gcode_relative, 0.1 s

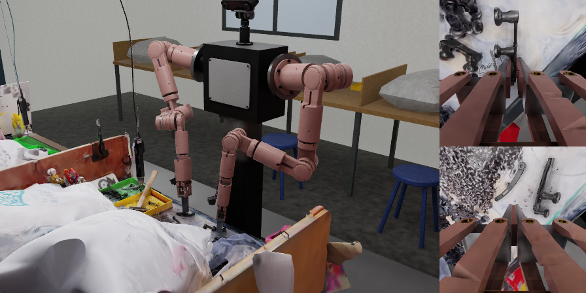R 358 32 56, 18 25 -95, -87 -40 -27, 0. L 333 187 27, 7 -9 -99, -75 -66 0, 7. Base. Camera 1339 1168 852, -67 -66 -34, -70 72 0

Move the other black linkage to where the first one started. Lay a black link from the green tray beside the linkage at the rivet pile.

T2 G91 G1 X-0.1 Y0.1 Z-1.3 A0.0 B0.0 C0.0 S0.0
